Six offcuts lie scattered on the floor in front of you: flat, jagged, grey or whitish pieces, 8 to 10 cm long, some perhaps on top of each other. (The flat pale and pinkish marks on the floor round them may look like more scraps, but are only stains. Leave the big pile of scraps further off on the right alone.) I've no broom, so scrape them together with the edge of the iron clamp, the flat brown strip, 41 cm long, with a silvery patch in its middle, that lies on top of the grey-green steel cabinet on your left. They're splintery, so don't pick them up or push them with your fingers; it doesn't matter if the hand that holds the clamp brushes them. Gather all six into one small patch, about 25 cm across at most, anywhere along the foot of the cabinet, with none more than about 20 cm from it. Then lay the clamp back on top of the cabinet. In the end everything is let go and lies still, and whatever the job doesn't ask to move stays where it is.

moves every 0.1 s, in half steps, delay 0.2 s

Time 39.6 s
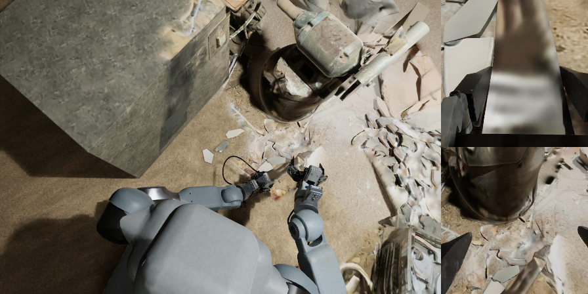C577 R583765299524556579596500472102e592726152 L563855294565565539553497415065e434763253

L462500548503476501490e493500504
L474500533503486501490e494498516
L476502529504492502490
L474502531504490502490
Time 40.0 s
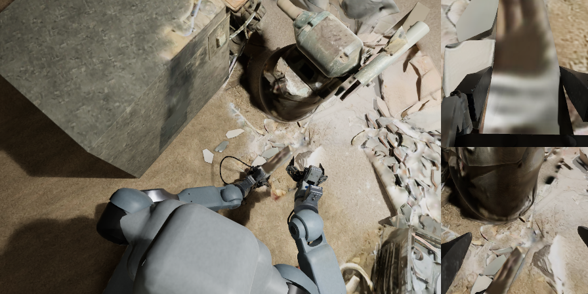C577 R583765299524556579596500472102e592726152 L558855301559565548566497425065e434763252

L469504534504488502490
L477504527502490503490
L478504521502492503490e495498518
L480504520502494503490e493498523
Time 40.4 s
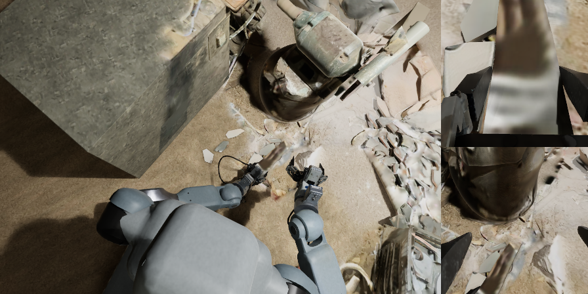C577 R583765299524556579596500472102e592726152 L555855305555565552571497429065e433763253

L478504521504496502490
L478506521504496502490
L480506520
L480506517502496503490
